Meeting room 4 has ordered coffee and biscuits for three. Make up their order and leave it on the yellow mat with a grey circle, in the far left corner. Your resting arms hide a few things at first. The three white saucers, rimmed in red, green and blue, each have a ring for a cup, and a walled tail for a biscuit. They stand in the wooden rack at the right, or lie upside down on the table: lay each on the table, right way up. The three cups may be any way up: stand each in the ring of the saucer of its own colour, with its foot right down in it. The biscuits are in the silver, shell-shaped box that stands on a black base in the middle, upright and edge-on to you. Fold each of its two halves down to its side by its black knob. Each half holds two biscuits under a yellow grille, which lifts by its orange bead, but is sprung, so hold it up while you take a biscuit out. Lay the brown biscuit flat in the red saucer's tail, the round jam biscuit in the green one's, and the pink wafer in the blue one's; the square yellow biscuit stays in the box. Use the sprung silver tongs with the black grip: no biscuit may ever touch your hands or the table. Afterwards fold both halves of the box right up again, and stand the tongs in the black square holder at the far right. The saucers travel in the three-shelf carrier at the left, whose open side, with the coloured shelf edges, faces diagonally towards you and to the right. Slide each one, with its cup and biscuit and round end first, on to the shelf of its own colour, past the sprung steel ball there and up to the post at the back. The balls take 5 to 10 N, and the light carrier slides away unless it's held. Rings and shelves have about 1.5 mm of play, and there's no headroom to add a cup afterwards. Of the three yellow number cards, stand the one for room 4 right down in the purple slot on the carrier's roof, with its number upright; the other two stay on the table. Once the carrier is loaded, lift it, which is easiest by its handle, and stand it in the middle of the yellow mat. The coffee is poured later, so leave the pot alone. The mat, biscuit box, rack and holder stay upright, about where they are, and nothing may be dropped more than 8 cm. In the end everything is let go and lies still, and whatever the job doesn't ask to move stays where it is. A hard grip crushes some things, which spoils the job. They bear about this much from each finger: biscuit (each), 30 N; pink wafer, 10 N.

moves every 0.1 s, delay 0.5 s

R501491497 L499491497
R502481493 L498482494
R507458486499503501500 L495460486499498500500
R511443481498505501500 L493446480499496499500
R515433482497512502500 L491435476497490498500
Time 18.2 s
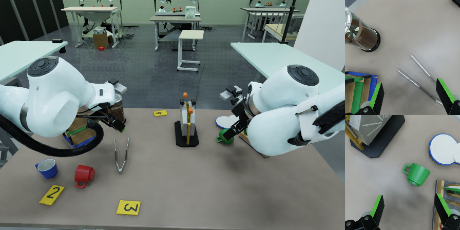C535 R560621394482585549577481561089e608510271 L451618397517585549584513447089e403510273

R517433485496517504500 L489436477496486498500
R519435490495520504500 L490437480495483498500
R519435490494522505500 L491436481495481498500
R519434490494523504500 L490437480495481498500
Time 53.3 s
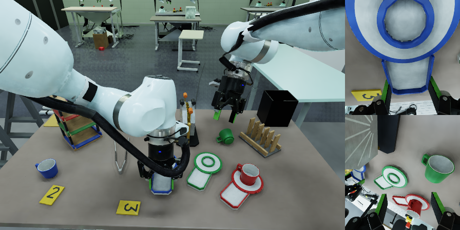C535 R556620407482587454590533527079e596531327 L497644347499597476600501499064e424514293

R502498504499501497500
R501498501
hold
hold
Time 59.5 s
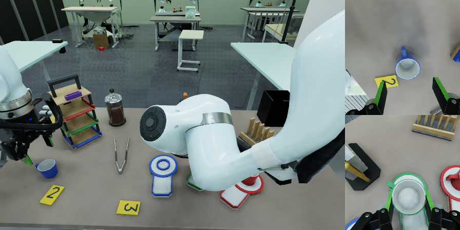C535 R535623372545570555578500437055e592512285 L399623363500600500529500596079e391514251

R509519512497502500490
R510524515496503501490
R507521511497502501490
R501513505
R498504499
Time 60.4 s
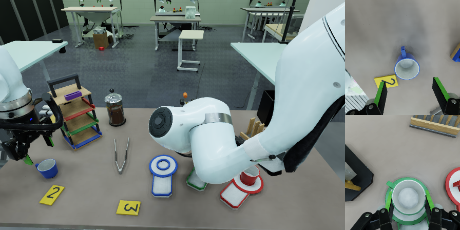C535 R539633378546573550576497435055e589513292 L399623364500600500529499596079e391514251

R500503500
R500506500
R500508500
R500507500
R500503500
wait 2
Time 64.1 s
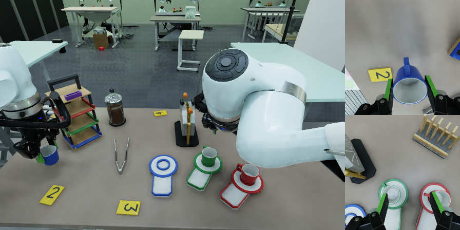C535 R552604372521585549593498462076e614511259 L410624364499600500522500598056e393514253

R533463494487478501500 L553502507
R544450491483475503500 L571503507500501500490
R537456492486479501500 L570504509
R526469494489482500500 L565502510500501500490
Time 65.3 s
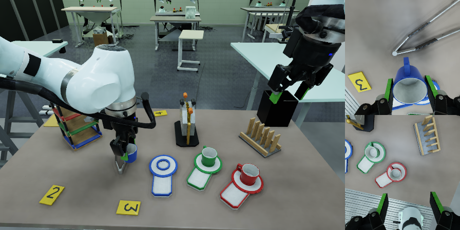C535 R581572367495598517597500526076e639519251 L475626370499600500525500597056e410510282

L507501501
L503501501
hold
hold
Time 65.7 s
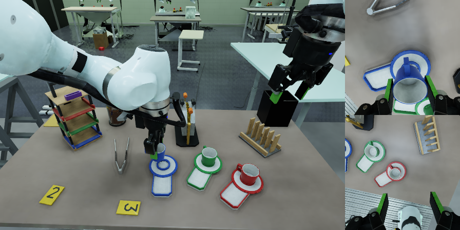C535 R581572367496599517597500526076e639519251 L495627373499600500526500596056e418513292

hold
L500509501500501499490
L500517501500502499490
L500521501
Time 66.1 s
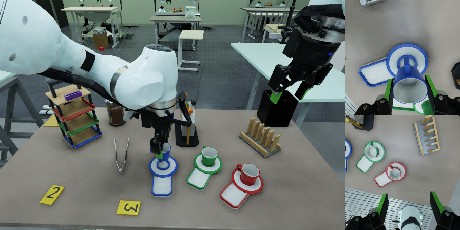C535 R581572367496598517597500526076e639519251 L497627373500600500527500596056e420514295

L501518501500502499490
L500508501
L499503500
hold
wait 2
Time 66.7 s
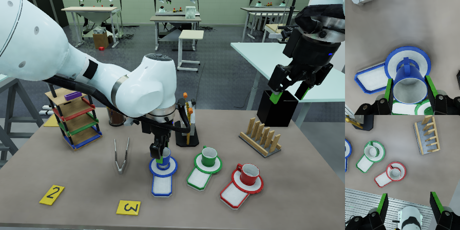C535 R581572367496598517597500526076e639519251 L497634373501600500530500596056e421514296

L500502500
L500505499
L501507500
L501508500
L501505500
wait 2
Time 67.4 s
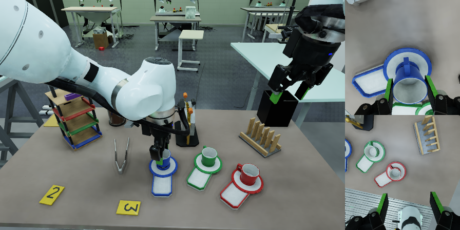C535 R581572367496598517597500526076e639519251 L497635373501600500530500595056e422515297

hold
hold
hold
hold
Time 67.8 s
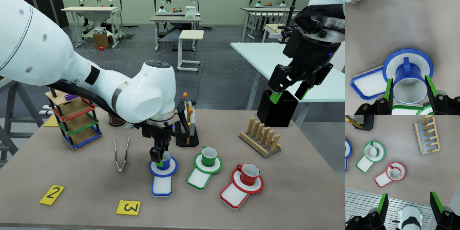C535 R581572367496598517597500526076e639519252 L497637373501600500530499595056e422515298

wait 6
R496501504499504500500 L500501500500500500519
R492503508497508500500 L500501500500500500519
R481507519494516500500 L500501500500500500519
R474510527492524500500 L500500501500500500513
R469511532491527500500 L500490501
R469510532490528500500 L500483500
R469509532490529502500 L500469500
R469510532490529503500 L500460501499499500500
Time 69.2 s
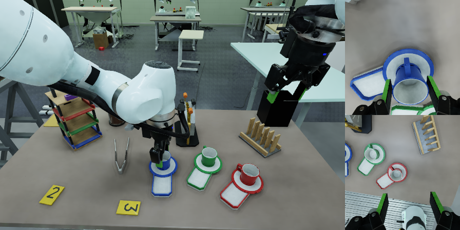C535 R578573370497599514599501512076e633516257 L497637373501600500530499595073e422515298

R469511532491529504500 L504451512498497497500
R469510531491529505500 L506448523497495494500
R469510532492529507489 L509451534497494492500
R469511532492529507489 L511454537497493492500
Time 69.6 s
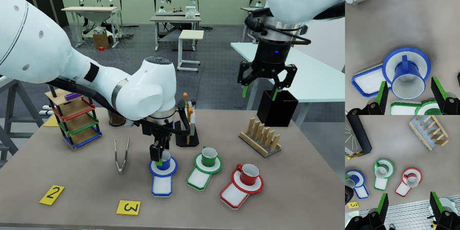C535 R564580385499600499593501464076e615510277 L497629374501600501529499596076e420514295

R469511533493529508485 L515459543497491490500
R467511533494529508493 L515463547496490489500
R468512533496528509488 L516472551497490488480
R469512532497527509494 L518478551498490488480
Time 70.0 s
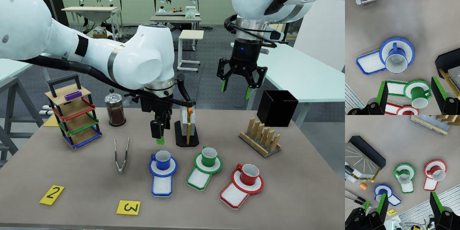C535 R552584397490599491573501431073e603512291 L499610382508600500522498597076e419514295

R474510527498524508493 L516491545499491489475
R479508522498519507500 L513499538500493490487
R486505514499512505500 L509503524500496493493
R490504510499508503500 L506501515500498496500
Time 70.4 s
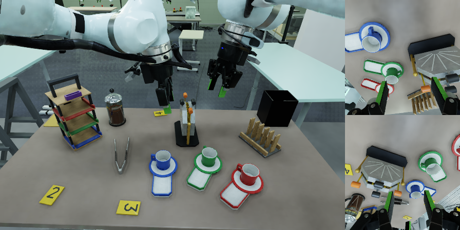C535 R538590412472596491532501405053e594516303 L506594405526597499505499600068e421518305

R495502505500504501500 L503498505
R498501502 L501498501
hold
hold
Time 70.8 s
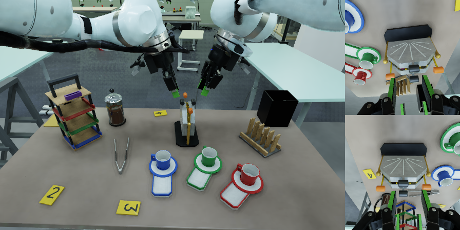C535 R531593420463593498507500400048e592518307 L510594419536593502496499600048e424522314

hold
hold
hold
hold
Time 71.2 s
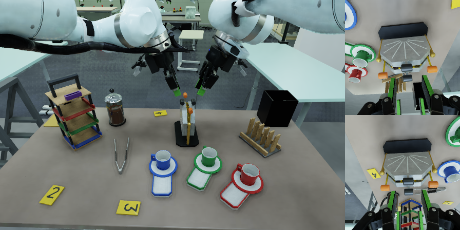C535 R530593420463593499505501400048e591518308 L510594420537593502495499600047e424523315

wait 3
R496507500 L503507500
R494515500 L506515500
R490526501499499500500 L512525502
R488531501 L515530502500499499500
R490524501 L511524502
R493515500 L507515501
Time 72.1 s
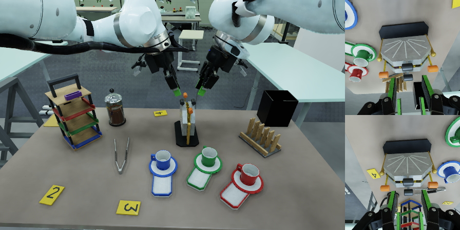C535 R530593420462593499505501400048e590519308 L510594419537593502496500600047e425523316

R497503499500500500460 L503504501500500500460
R499501499500500500460 L502502501500500500460
R500500500500500500460 L502501501500500500460
R500500500500500500466 L501500501500500500466
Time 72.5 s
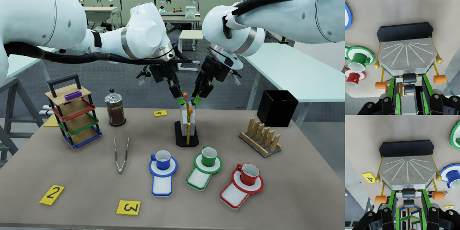C535 R525605421463593497506499400048e588520310 L515605420538593502495500600047e427525317

R500500501501500500475 L502500500500500500475
R500500501501500500475 L502500500500500500475
R500500501501500500475 L502500500500500500475
hold
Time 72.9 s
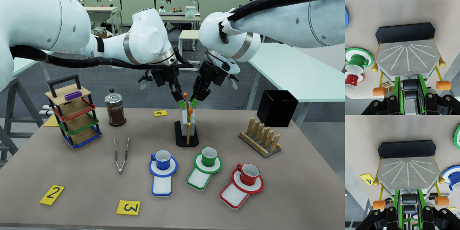C535 R525606420463593497506499400025e588521311 L515606420538593502495500600025e427526318

R509502501500500499490 L492503499500500502490
R518504502500500497490 L483505499500500503490
R534513503500500495490 L466514498500500506490
R542520503501501493490 L455521497500500507490
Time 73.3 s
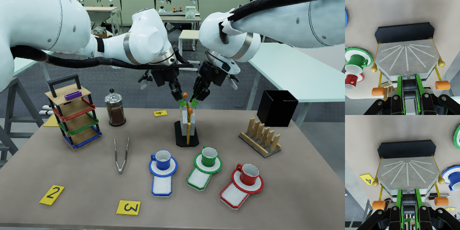C535 R525606420462593497506500400025e588521311 L515606420538593502495500600025e427526318

R542530503501501492490 L455532497500501508490
R536534502501501492490 L462537498500500507490
R526539502500500493490 L472542499500500507490
R522544501500500493490 L479545500500500507490
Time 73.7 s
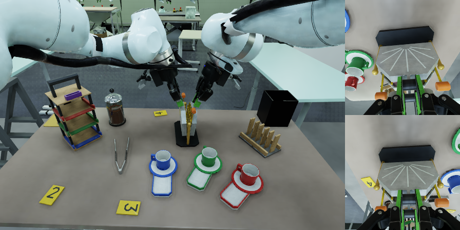C535 R534609421467594498506500400025e589520311 L507609419533594501495500600025e426525317

R513544501500500493490 L488545501500500507490
R506541500501500493490 L495542501501500506490
R501528500500500495490 L500529501501500504490
R499518499 L501518502501500503490
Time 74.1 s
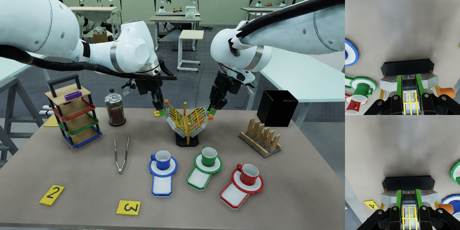C535 R548624422477597499506500400025e589522313 L492624418522598500495501600025e425525318

R500505499 L501505501
L500502501
L500502501
L500502501
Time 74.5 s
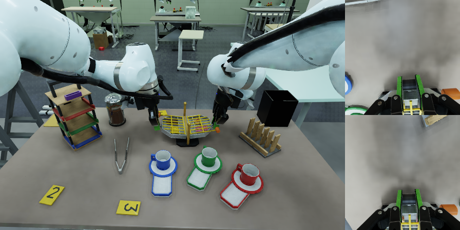C535 R551639422486599500506500400025e586524316 L489639418515599500495501600025e427527321

L500502501
L500502501
L500502501
L500502501
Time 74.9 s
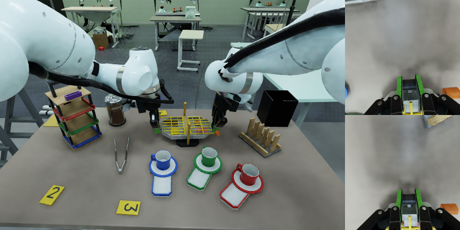C535 R551640422486599499506500400025e585525317 L489640418513599500495501600025e428528322

L500502501
L500502501
L500502501
L500502501
L500502501
R500501499500500499523 L500502501501500500523
R500501499500500499523 L500502501501500500523
R500500500500500499523 L500502501501500500523
R499497503502500500515 L499500501500500500515
R500488502501500500505 L496489501500500500505
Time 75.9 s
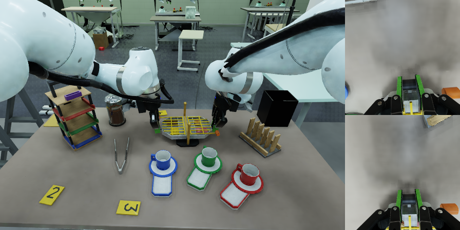C535 R551640422485599499506500400025e585525317 L489640418513599500495501600025e428528322

R502482500 L496481499
R502465500500496499500 L492468494500503502500
R501454501501493498500 L488462491500507505500
R492452503502481496500 L482475481501516511500
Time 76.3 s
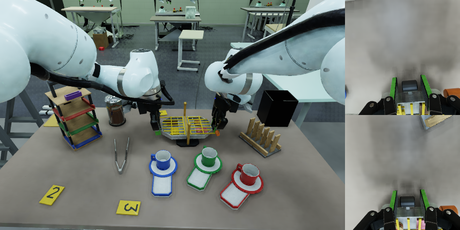C535 R551640422486599499505500400048e586525316 L490640419514599501495500600048e427528321

R485459503502471493500 L479492473502524516500
R479468505503469492500 L480505470504527518500
R480470507503469492500 L479503471505526517500
R482473506504469494500 L477500472507526516500
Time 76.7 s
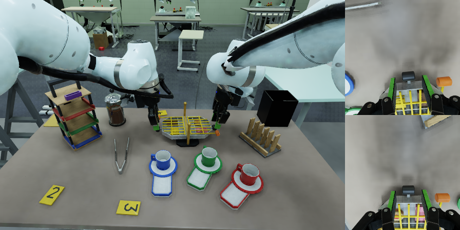C535 R551625422488599499516501401048e586523314 L486628416508600501504499600048e426524316

R481476506505469494500 L477502471508526515500
R480482506506469495500 L478503471511527514500
R480486505506469495500 L478503471512527513500
R481488507507469496500 L478502472513526511508
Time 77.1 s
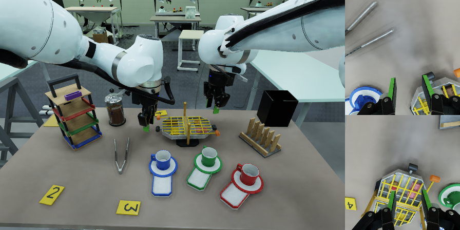C535 R544612423498600500554502416048e586522313 L479628406487599506538499593048e424520308

R480491507508469497500 L478502472514526510508
R480493505508469498500 L479502473516526509510
R481494504508468499500 L480502471516526507500
R481497505508468500500 L482501476514522505505
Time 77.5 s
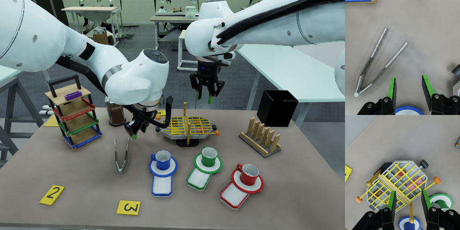C535 R535604425503600508586501450048e584523312 L470628394473592528571500570048e418514295

R480499505508469501500 L484501481512518503500
R479502505508469502500 L490501489508512502500
R479503504507469504500 L495501493505508501500
R480505504507468505500 L498499499502503501500
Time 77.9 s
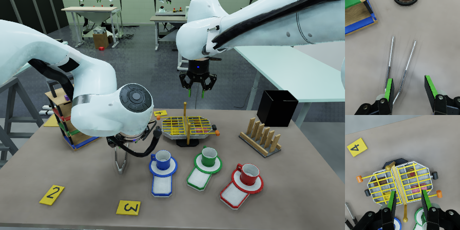C535 R527601428500598520600501495048e584522311 L462629383477579556593500537059e409510281

R479507505507468505500
R478511504506469506495
R477515504505469507495
R478519506504468508500
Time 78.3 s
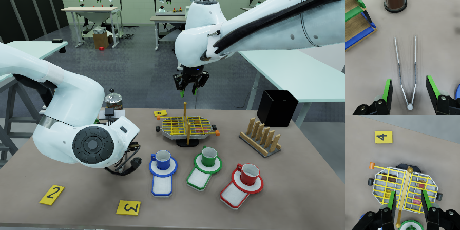C535 R518602430487595528591501541048e585521310 L457629377487571569598501519061e403510271

R477521506503468508500
R477524505503468508500
R477525505502469509500
R481522504502473508500
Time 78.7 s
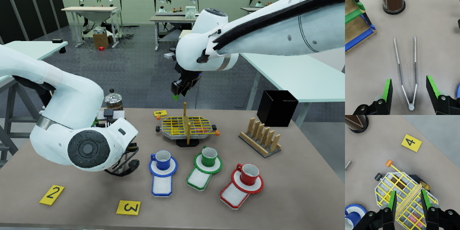C535 R509606431467591525562501578043e586523314 L457629377487571570598500518061e402510271

R483518505501477507500
R488511503501485504500
R491506502500491503500
R497501501501497501500
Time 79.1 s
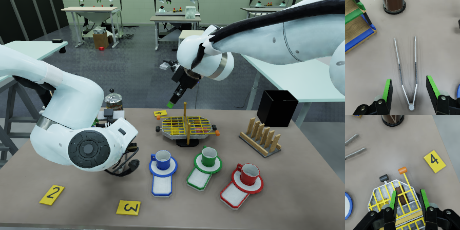C535 R500619432447585507514501599043e587531325 L457629377487571570598501518061e402510271

hold
R500498501
hold
hold
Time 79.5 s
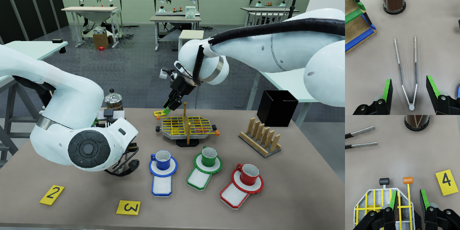C535 R495624433442582496494501600043e587538333 L457629377487571570598501518061e402510271

hold
hold
hold
L500508503
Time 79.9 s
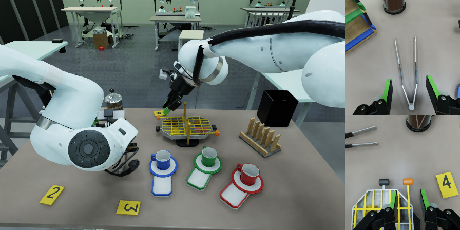C535 R495623433442582496494500600043e587538333 L457629377487571570598501518061e402510271

L500516506
L500527511
L501532514
L500525513
L501517509
L501505505501501498475
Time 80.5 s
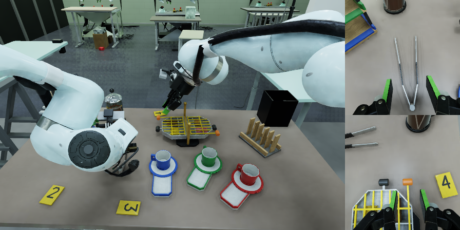C535 R495623434442582497495500600043e587538333 L456633378486571569598501518061e405510276

L500502502500501499475
L500501501500500499478
L500501500500500500489
hold
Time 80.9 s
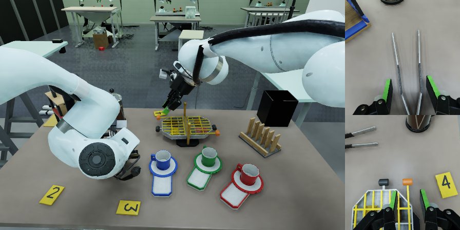C535 R495623434442582497495500600043e587538333 L456642382487571570598501518060e410510284

hold
hold
hold
hold
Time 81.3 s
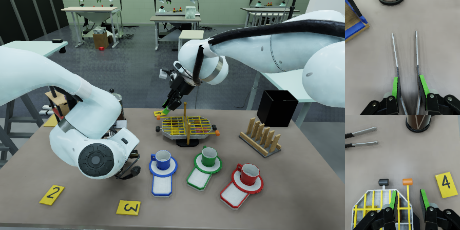C535 R495623434442582497495500600043e587538333 L456642383487570570598500518037e411511285

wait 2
L501493500
L501485500
L500463501499501500500
L499446503499503500500
L499434505497507499500
L499434507495510500500
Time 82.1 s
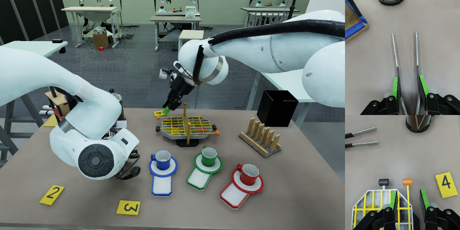C535 R495623434442582497495500600043e587538333 L457642382487571570598500518037e409510282

L500433510494512500500
L502432509494513500500
L503429509493514500500
L501428510493515501500
